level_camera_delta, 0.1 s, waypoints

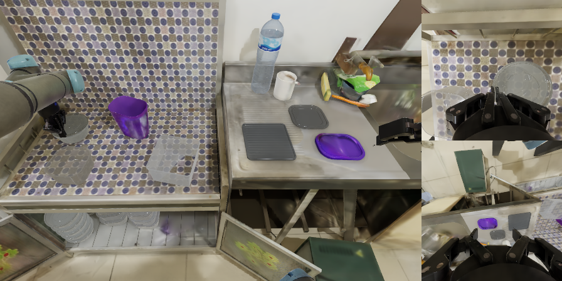R 407 352 322, 5 87 48, -99 -2 14, 88. L -608 696 670, 2 100 -8, -3 8 100, 5. Camera 773, 1 73 68, 100 -2 0

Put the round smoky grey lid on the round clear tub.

L498502500500500500495
